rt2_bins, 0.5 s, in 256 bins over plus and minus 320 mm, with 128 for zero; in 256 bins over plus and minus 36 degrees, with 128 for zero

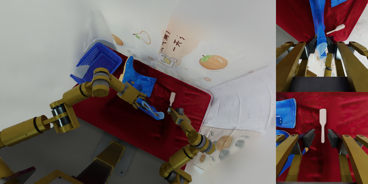R 576 -281 101, 40 19 -90, 16 -98 -14, 39. L 496 -90 239, 1 -59 -81, 96 -21 16, 28. Camera 386 -87 1082, 19 8 -98, 43 -90 1

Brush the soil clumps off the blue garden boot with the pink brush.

0 128 128 128 128 128 128 143 127 127 128 128 128 128 255
